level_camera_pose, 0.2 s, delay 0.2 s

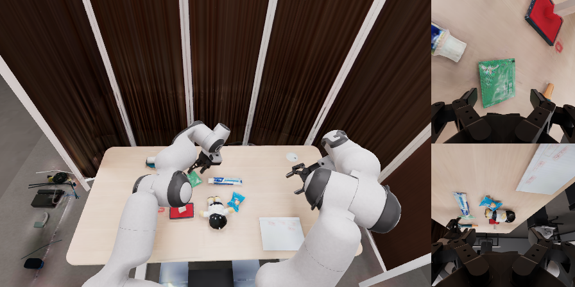R 393 924 582, -79 59 -18, 22 0 -98, 85. L -81 1069 741, -47 84 -28, -71 -55 -44, 85. Camera 1128, 2 74 67, 100 -3 0
R598731395421559482522500402085 L480767435453584472429445456085

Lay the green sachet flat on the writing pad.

R604728393420557482522500402085 L480767435454584471429445456085
